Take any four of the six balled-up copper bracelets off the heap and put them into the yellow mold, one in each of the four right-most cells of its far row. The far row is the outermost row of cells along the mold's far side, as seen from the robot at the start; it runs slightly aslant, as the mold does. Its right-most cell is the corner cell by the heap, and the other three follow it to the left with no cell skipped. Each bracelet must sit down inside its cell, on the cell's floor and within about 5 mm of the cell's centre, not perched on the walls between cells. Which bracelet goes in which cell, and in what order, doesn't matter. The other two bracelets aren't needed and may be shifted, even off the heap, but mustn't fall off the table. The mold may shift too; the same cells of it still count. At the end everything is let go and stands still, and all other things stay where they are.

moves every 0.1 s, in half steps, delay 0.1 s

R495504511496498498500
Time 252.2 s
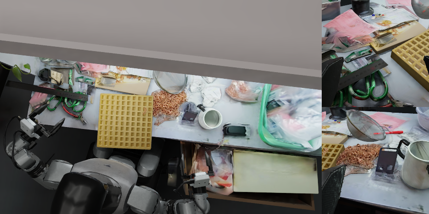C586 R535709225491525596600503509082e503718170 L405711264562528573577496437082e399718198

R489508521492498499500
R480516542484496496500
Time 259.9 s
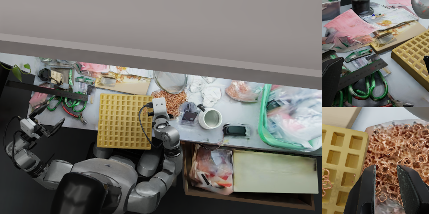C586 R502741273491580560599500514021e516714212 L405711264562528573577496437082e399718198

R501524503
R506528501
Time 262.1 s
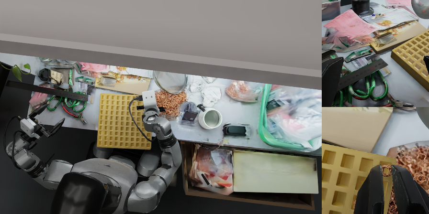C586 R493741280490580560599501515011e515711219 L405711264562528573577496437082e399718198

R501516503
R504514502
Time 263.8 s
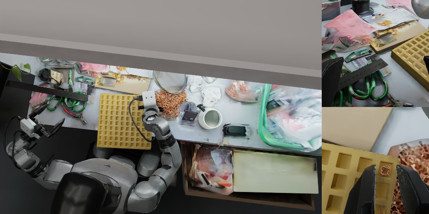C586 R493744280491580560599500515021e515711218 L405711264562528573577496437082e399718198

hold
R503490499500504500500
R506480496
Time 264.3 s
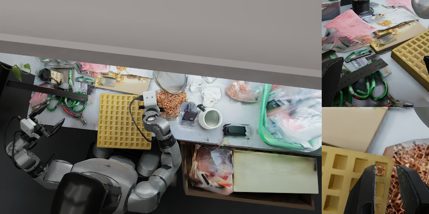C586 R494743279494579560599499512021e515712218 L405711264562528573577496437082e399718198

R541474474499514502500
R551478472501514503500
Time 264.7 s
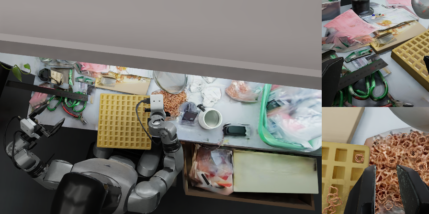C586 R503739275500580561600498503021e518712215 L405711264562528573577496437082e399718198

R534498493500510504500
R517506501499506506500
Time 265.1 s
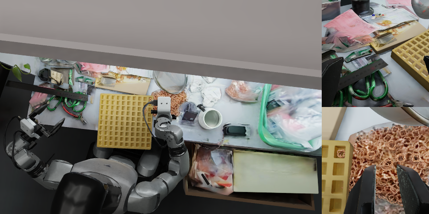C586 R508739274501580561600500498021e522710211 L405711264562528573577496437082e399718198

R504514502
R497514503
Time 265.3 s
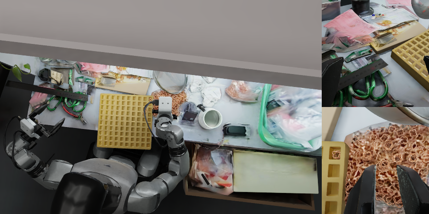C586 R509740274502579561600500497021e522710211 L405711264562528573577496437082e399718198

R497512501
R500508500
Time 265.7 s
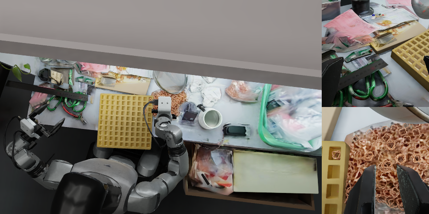C586 R508741274502579561600500497021e521711211 L405711264562528573577496437082e399718198

hold
R501512498
R503520499
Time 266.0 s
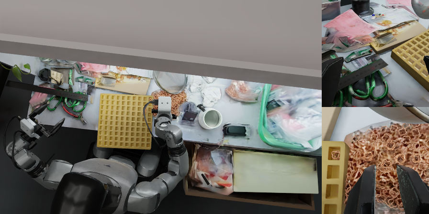C586 R508741274502579561600500497021e521711211 L405711264562528573577496437082e399718198

R504526500
R504526500
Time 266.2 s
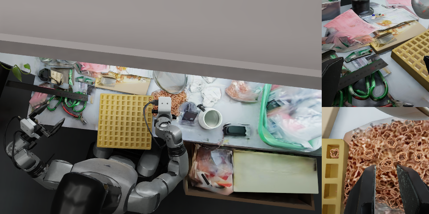C586 R508743274501580561600501497021e521711210 L405711264562528573577496437082e399718198

R504518502
R505512504
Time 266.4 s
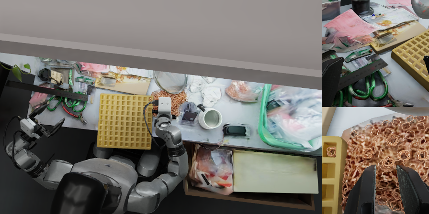C586 R508745274501580561600501497021e521712210 L405711264562528573577496437082e399718198

R504506510
R504502517
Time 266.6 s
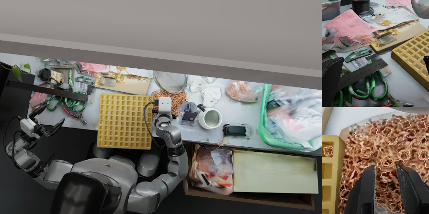C586 R509746274502580560600501497021e521712210 L405711264562528573577496437082e399718198

R503500514501500498485
R502502505500500500485
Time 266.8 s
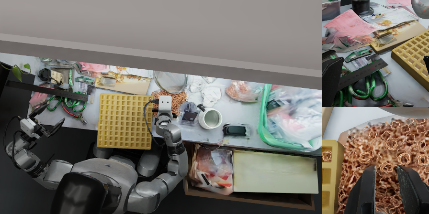C586 R509746275502580560600500497017e521711211 L405711264562528573577496437082e399718198

R499500502500500500493
hold
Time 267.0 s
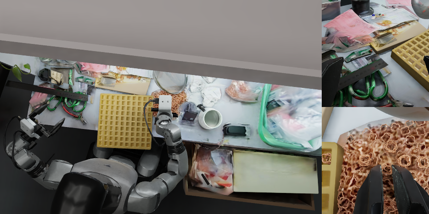C586 R509746276502580561600500497011e521711211 L405711264562528573577496437082e399718198

hold
hold
R498488499500498500490
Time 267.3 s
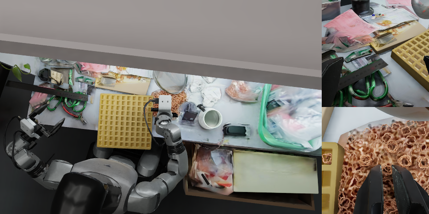C586 R509746276502580561600500497011e521711211 L405711264562528573577496437082e399718198

R494476498500496500490
R471462503500490500490
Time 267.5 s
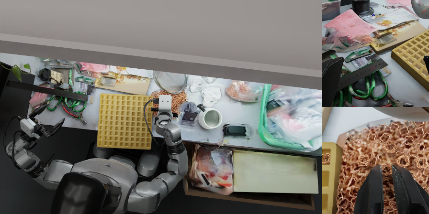C586 R509745276502580560600499497011e521711212 L405711264562528573577496437082e399718198

R449456507501488503490
R426468510501484503490
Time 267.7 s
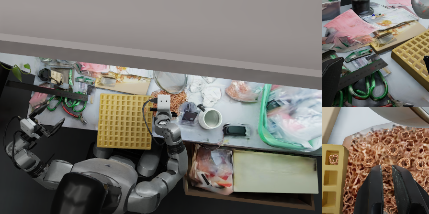C586 R507742276501579561600499499011e520711213 L405711264562528573577496437082e399718198

R417482512499484502490
R418498515498484499490
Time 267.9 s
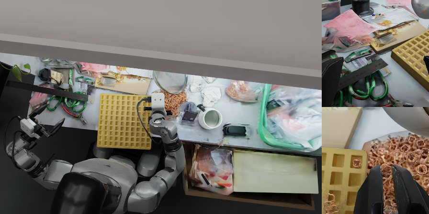C586 R500739278498579561600500504011e517711216 L405711264562528574577496437082e399718198

R425512514498484499490
R449522508498488499490
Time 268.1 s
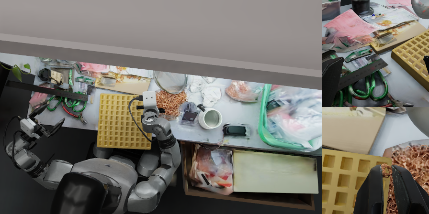C586 R492739279494579561600500510011e514711220 L405711264562528574577496437082e399718198

R468524508501492498490
R485522504
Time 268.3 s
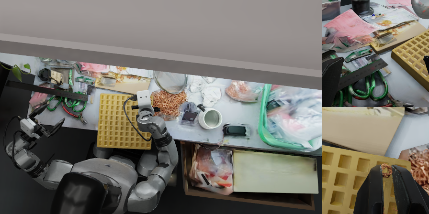C586 R487741280492579560599500513011e512712221 L405711264562528574577496437082e399718198

R495518502
R500516500
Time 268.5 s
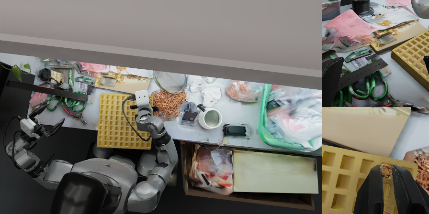C586 R486742280491579560599500515011e511712221 L405711264562528574577496437082e399718198

R504516500
R504510500
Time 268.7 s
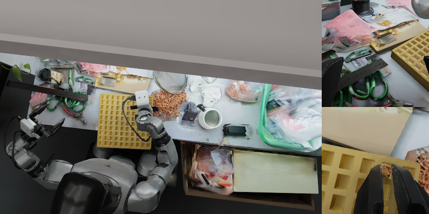C586 R486744280491579560599500515011e511712220 L405711264562528574577496437082e399718198

R503506499
hold
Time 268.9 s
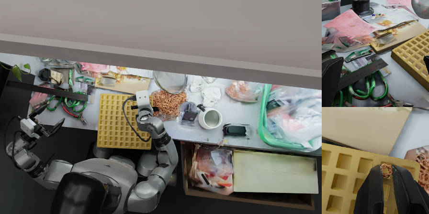C586 R487744280491579560599500515011e512712220 L405711264562528574577496437082e399718198

hold
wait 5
R500498500500500500514
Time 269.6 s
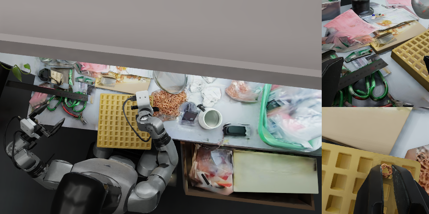C586 R487745280491579560599500514011e512712220 L405711264562528574577496437082e399718198

R500498500500500500511
R500500500500500500508
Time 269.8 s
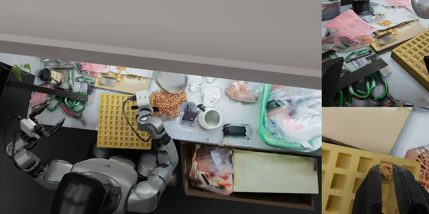C586 R487745280491579560599500514017e512712220 L405711264562528574577496437082e399718198

hold
hold
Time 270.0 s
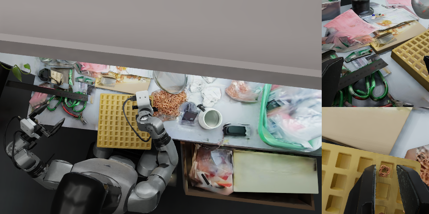C586 R487745280491579560599500514021e512712220 L405711264562528574577496437082e399718198

hold
R503490499
R506480496
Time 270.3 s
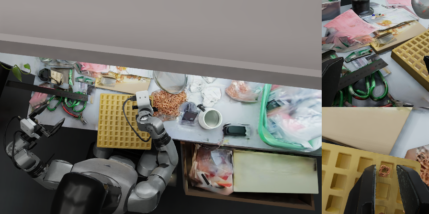C586 R487745280492579560599500514021e512712220 L405711264562528574577496437082e399718198

R521470492
R530466491
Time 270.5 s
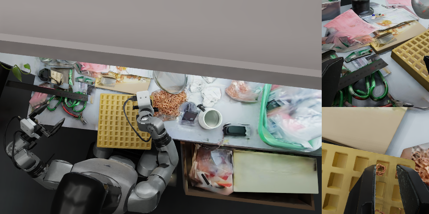C586 R488743280493579560599499514021e512712220 L405711264562528574577496437082e399718198

R546470489
R554476490
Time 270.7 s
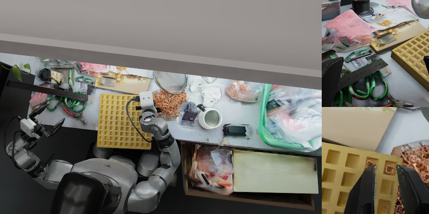C586 R492741279493579560599498513021e515711219 L405711264562528574577496437082e399718198

R553484492
R550492495
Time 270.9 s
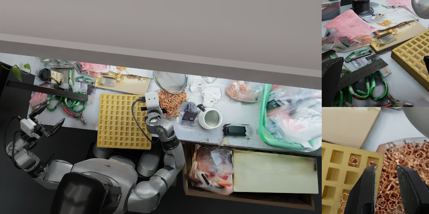C586 R498739278493579560599498513021e518709217 L405711264562528574577496437082e399718198

R538498503
R531504509
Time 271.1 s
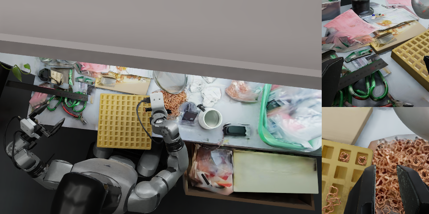C586 R501739277491580560599500515021e521708216 L405711264562528574577496437082e399718198

R514510508e512486498
R506512507e509492499
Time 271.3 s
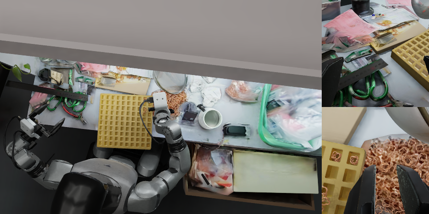C586 R504739278491580560599500515021e523707215 L405711264562528574577496437082e399718198

R498512506
R494510504
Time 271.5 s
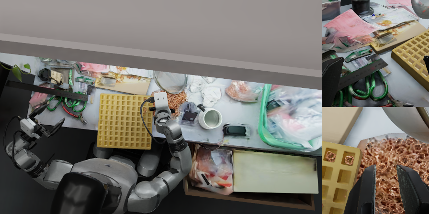C586 R504741278491580560599500515021e523706215 L405711264562528574577496437082e399718198

R498506504
hold
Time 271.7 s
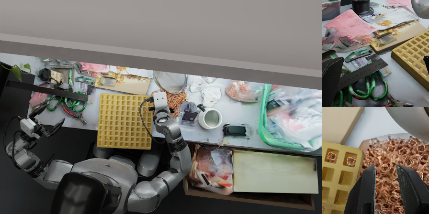C586 R503741278491579560599500515021e523706215 L405711264562528574577496437082e399718198

hold
hold
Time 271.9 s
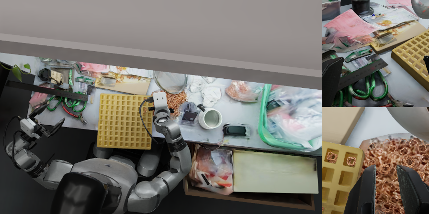C586 R503742278491579560599500515021e523706215 L405711264562528574577496437082e399718198

hold
R501508503
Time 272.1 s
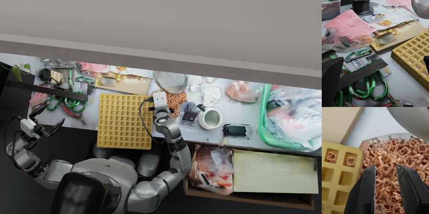C586 R503742278491579560599500515021e523706215 L405711264562528574577496437082e399718198

R501516503
R499522502
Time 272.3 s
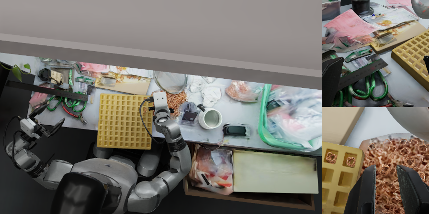C586 R503743278491579560599500514021e523707215 L405711264562528574577496437082e399718198

R500524500
R500516500
